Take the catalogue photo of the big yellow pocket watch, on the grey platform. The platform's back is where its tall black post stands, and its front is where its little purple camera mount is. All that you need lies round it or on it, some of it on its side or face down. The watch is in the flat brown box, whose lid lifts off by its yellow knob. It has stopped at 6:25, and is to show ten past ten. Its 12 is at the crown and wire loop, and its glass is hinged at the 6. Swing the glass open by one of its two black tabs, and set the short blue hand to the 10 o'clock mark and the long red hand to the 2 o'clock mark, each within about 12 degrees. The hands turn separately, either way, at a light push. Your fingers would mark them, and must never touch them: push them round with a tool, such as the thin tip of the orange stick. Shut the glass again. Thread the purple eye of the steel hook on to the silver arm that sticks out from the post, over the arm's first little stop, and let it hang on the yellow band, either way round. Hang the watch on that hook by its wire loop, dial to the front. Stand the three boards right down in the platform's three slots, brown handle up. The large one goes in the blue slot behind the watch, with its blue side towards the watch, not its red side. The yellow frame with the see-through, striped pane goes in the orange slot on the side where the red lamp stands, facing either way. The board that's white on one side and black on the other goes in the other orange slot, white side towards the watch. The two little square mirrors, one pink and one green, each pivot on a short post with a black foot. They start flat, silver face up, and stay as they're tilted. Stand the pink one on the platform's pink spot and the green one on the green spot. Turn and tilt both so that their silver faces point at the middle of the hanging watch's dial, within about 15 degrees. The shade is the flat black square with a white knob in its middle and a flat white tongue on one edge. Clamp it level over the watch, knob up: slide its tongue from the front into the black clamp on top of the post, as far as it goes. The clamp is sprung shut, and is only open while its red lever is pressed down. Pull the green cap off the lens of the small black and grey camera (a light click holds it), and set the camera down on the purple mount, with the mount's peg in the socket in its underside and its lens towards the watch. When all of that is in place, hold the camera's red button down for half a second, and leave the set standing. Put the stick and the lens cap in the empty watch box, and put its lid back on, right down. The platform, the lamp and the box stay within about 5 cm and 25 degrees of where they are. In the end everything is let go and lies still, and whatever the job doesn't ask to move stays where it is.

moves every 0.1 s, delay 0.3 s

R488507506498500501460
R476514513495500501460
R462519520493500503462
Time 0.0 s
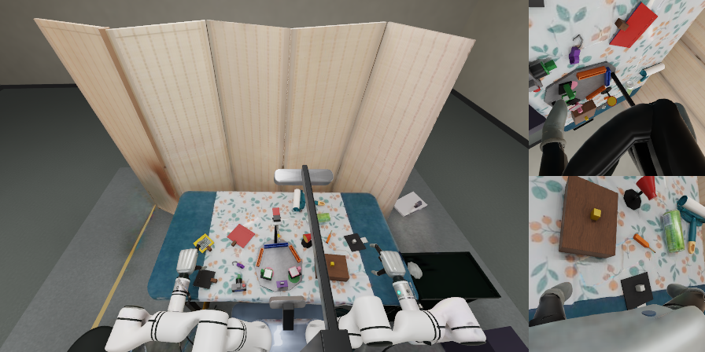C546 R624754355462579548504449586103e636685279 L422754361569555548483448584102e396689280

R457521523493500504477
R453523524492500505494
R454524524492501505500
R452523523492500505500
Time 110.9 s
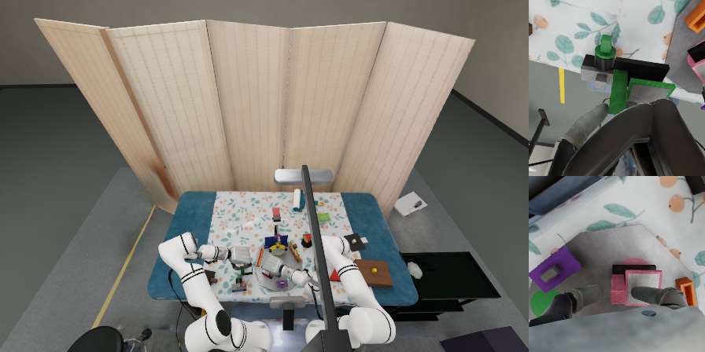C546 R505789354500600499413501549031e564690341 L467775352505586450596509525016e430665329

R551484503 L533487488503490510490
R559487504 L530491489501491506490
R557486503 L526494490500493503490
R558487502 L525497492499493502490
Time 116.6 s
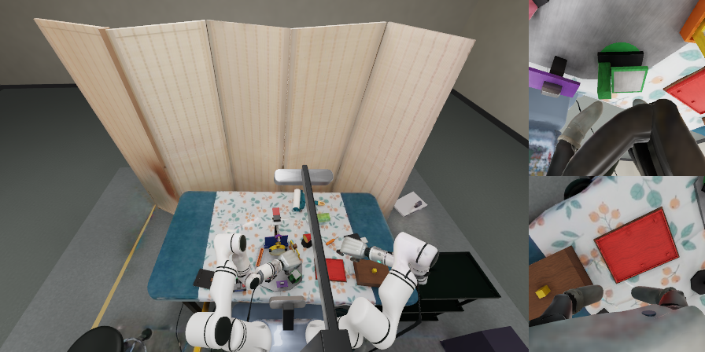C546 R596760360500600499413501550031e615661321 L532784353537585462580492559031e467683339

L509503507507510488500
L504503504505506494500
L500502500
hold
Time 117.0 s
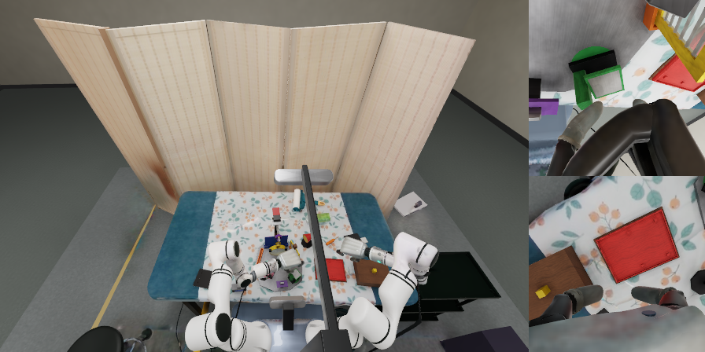C546 R596760360500600499413501550031e615661321 L536784356547581465585471545031e461695339

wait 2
L505504503
L509507504
L512509503
L512510503
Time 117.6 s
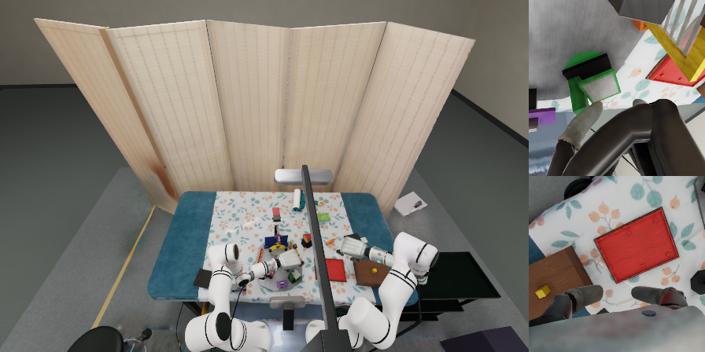C546 R596760360500600499413501550032e615661321 L537785356548581465585467541031e460699338

L507512502
L503513501
L500510500
L500508500
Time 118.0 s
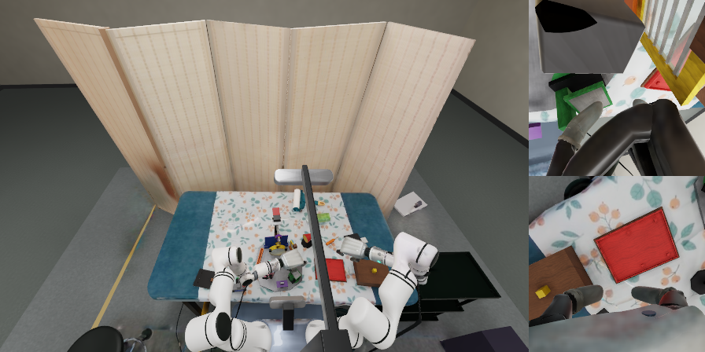C546 R596760360500600499413501550032e615661321 L541789358548581466585467541031e463703336

L500508500
L499509499
L499507499
L499507499
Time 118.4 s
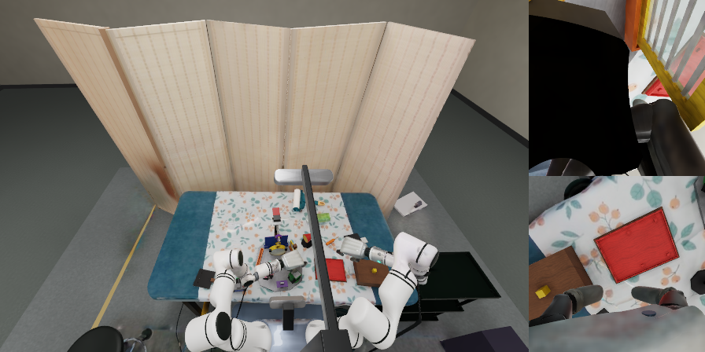C546 R596760360500600499413501550032e615661321 L541792358548581466585466541031e464706335

L500508500
L500508499
L500504499e495505498
Le494502499
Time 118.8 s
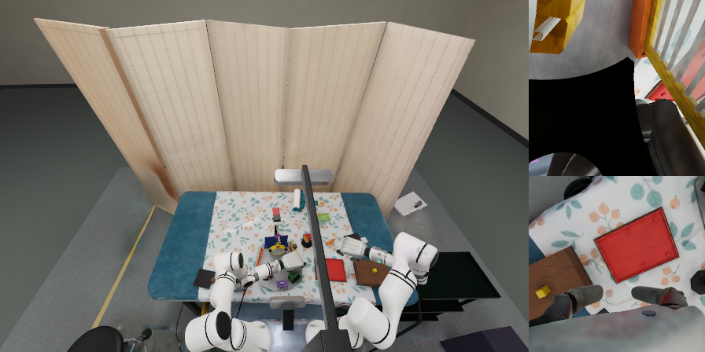C546 R596760360500600499413501550032e615661321 L541795358548581466585466541031e464709334

hold
L499500502
hold
hold
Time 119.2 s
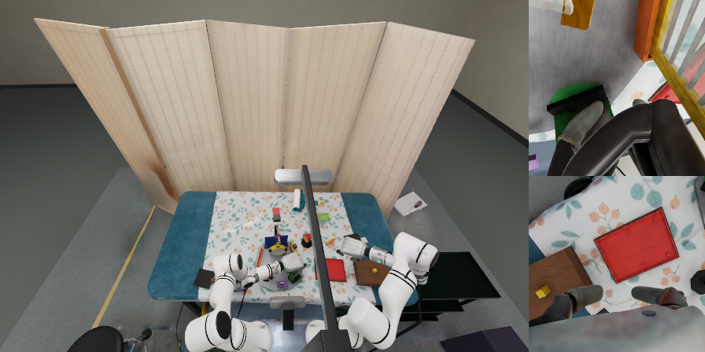C546 R596760360500600499413501550032e615661321 L541797357548581465585467540031e462710333

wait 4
L493495500
L487490500
L482485500499500501500
L479482499498499502500
L475478501499498504500
L473475502498497506500
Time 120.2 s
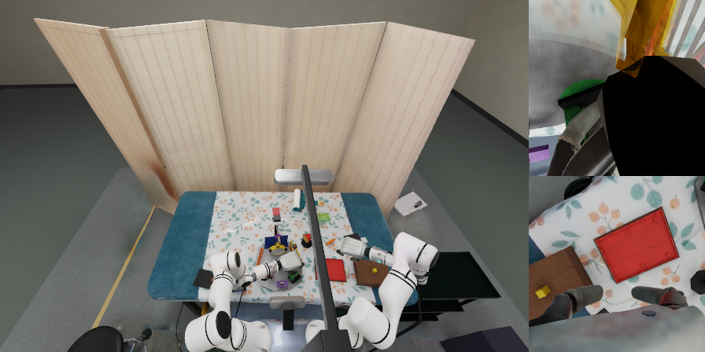C546 R596760360500600499413501550032e615661321 L537794358548581465585467541031e460707335

L467474504498496506500
L462475504499496506500
L458482505500496505500
L458488505502496503500
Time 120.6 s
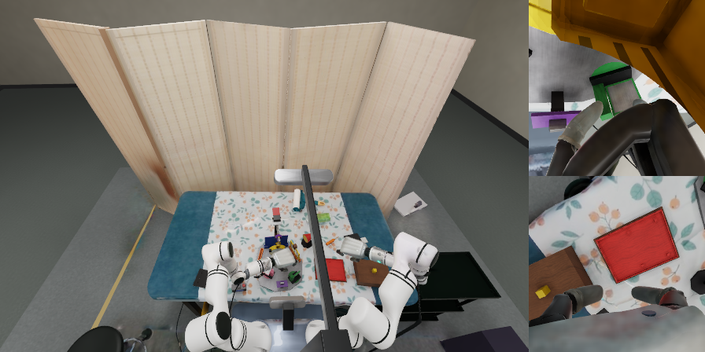C546 R596760360500600499413501550032e615661321 L527785358544582464586474545031e454694338

L453501505500499500500e467499493
L451510505498502498500e466510491
L460519508497506499500
L476522505494510498500
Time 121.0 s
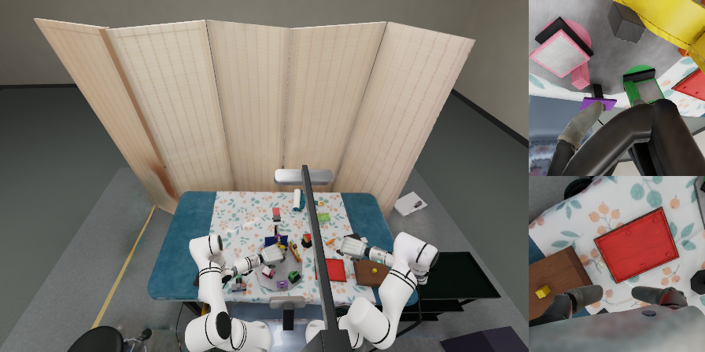C546 R596760360500600499413501550032e615661321 L510779359542584466585478549031e446684338

L491515501497508499500
L497506499501503501500
L502500497
hold
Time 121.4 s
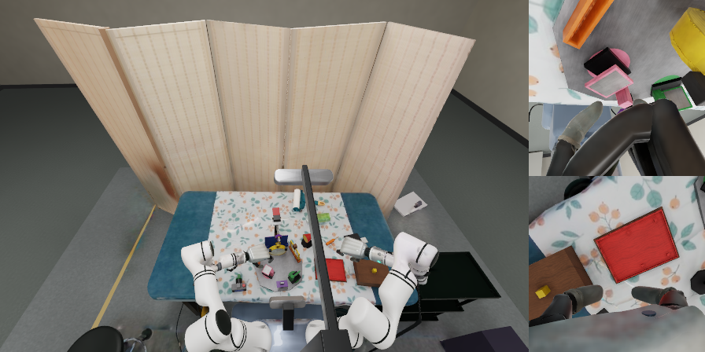C546 R596760360500600499413501550032e615661321 L496785361541580457587478544031e438691335

hold
hold
hold
L498505499
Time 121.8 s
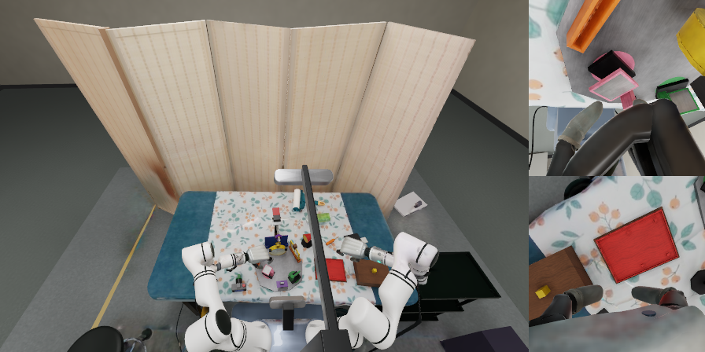C546 R596760360500600499413501550032e615661321 L496786360540580456588479542031e438693335

L495511497
L494515494500501499500
L494515494
L497515496
L499514497
L500509497
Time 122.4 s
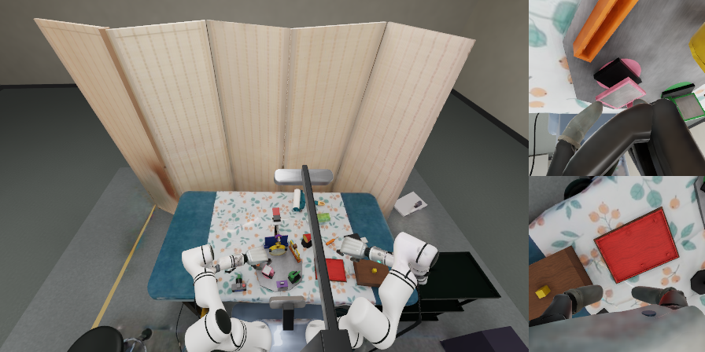C546 R596760360500600499413501550032e615661321 L494790360541581457588478542031e437697334

L500508497
L500508498
L500509497
L501508498
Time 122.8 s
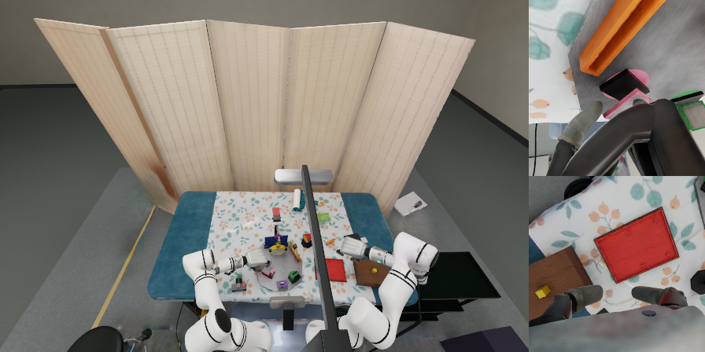C546 R596760360500600499413501550032e615661321 L494794359541581457588478541031e437702332

L501508497
L500508498
L500507498
L500503498
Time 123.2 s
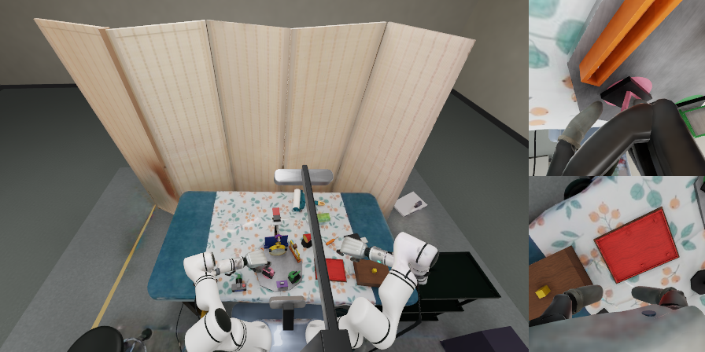C546 R596760360500600499413501550032e615661321 L494797359541581457588477541031e437705331

L500501497
L500501498
hold
hold
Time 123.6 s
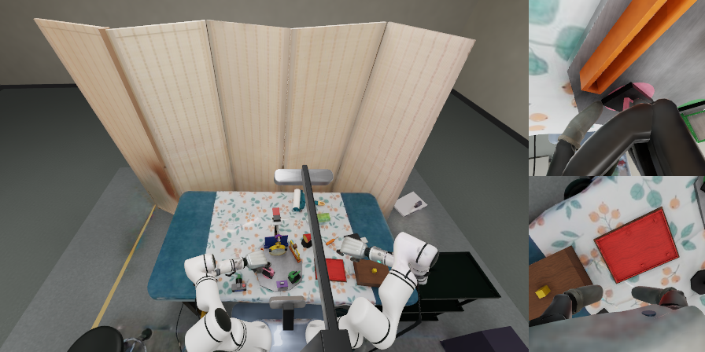C546 R596760360500600499413501550032e615661321 L494799359541581457588477541031e438707331

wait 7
L504493502500500500540
L509487504500500501540
L506480505500500501539
L500478501500501500525
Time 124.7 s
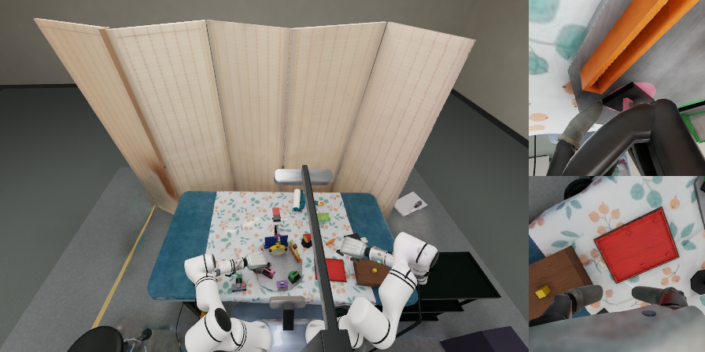C546 R596760360500600499413501550032e615661321 L494799359541580456588478541041e438706331

L492479498501502500512
L488480495502503500505
L485482495502504501500
L484483495501504501500
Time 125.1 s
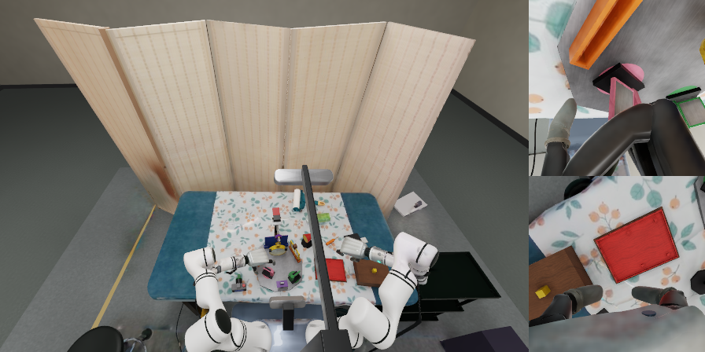C546 R596760360500600499413501550032e615661321 L495792359540580455589479540087e438698334

L478484492502505503500
L472485489502507505500
L461488486503509507500
L453491483504511509500
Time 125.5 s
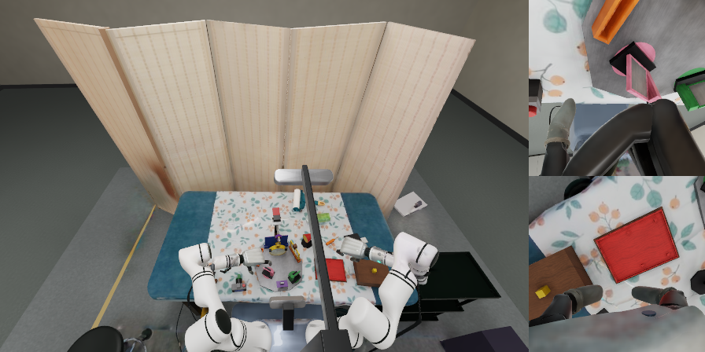C546 R596760360500600499413501550032e615661321 L489785355536582455592479535088e435691334

L452506481502511511500
L456518482500511511500
L470525486499509508500
L483526490497507505500
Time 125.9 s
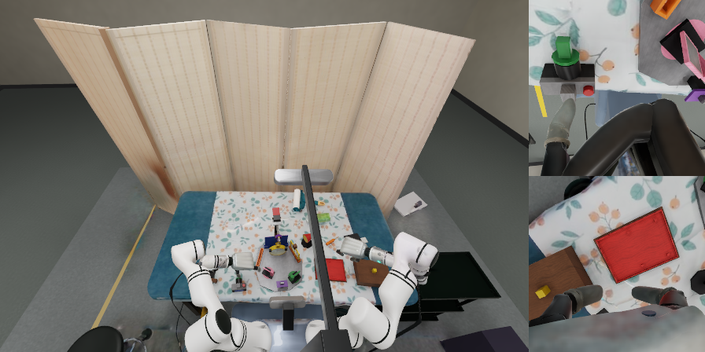C546 R596760360500600499413501550032e615661321 L473782348519586453597489520088e432685333

L494515495498503502500
L498505499e496502498
hold
L499499502
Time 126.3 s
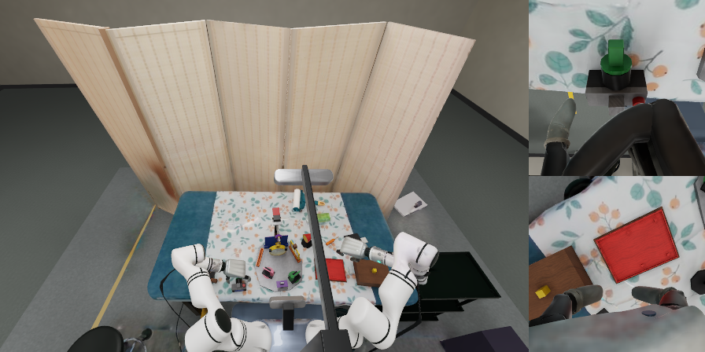C546 R596760360500600499413501550032e615661321 L462791342505586450600500509088e430690332

L500499503
L500499502
hold
hold
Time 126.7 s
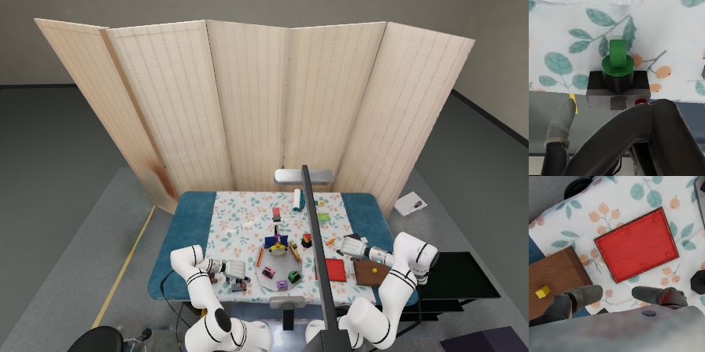C546 R596760360500600499413501550032e615661321 L461792342505586449600500509089e430691331

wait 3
L501506497
L501511494
L501513492
L501510494
L501507496
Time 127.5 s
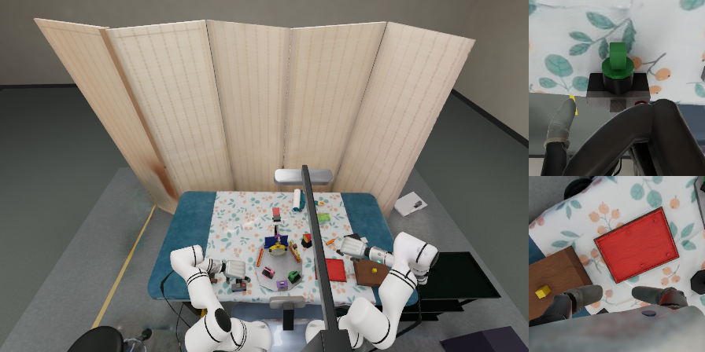C546 R596760360500600499413501550032e615661321 L461793342505587450600500509089e429691331

L500506497
L500507496501501500500
L501508496
L501507495
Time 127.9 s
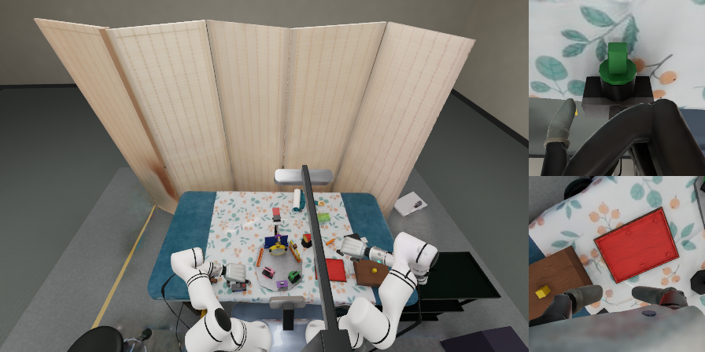C546 R596760360500600499413501550032e615661321 L462796339505586450600500509089e429694331

L500505496
L500503498
hold
hold
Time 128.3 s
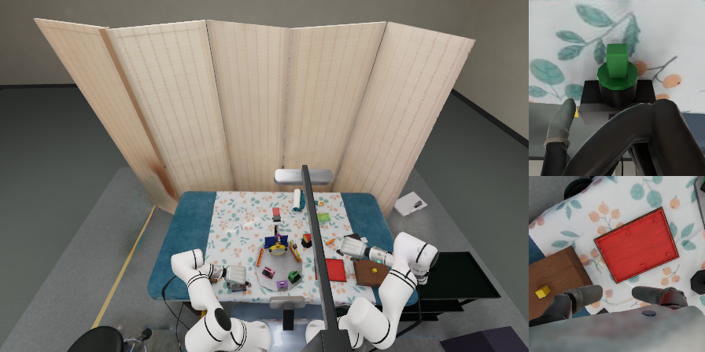C546 R596760360500600499413501550032e615661321 L462799338504587451600500508089e429696330

hold
L501501499499499500460
L501501500498498500460
L501501500499499500460
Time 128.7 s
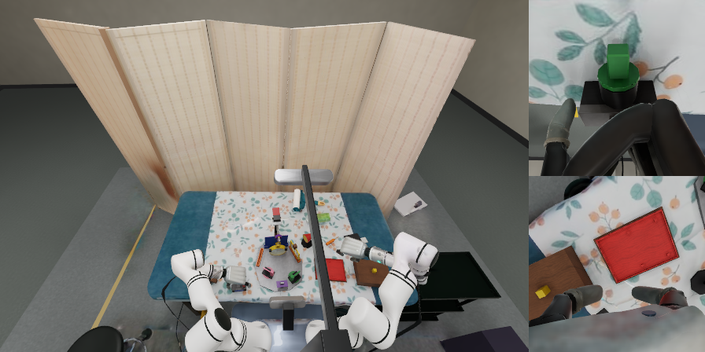C546 R596760360500600499413501550032e615661321 L462799338504587451600500508089e429697330

L500501500500500500460
L500493500500500500460
L500485500
L505476501
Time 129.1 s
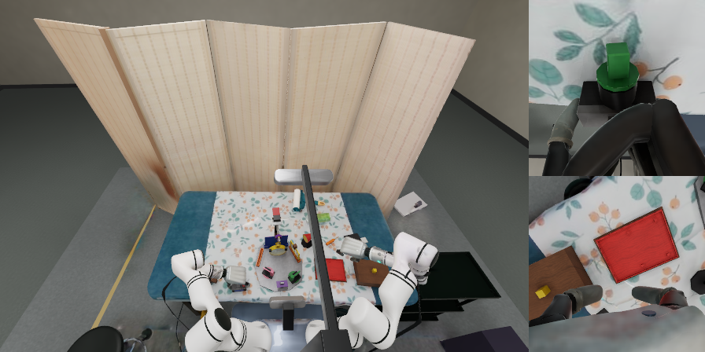C546 R596760360500600499413501550032e615661321 L462799338505586450600500509071e429696330

L509473501
L525474502501499500490
L538476502502499500490
L548476501502499499490
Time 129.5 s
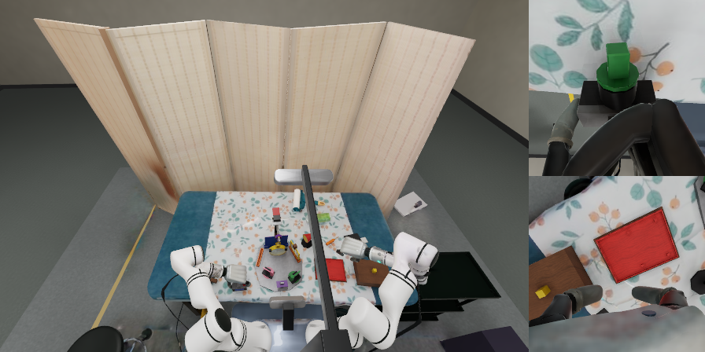C546 R596760360500600499413501550032e615661321 L464793338505586450600500509071e430690332

L548478502503499500490
L549483502
L550486502
L549492501e520489503
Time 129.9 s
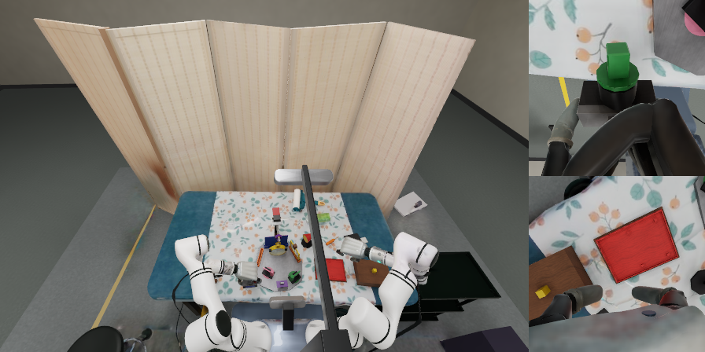C546 R596760360500600499413501550032e615661321 L479784338505588453600500510071e437677335

L548496500499500500490e519495503
L542501500498500500490
L539503499497500500490
L533504500
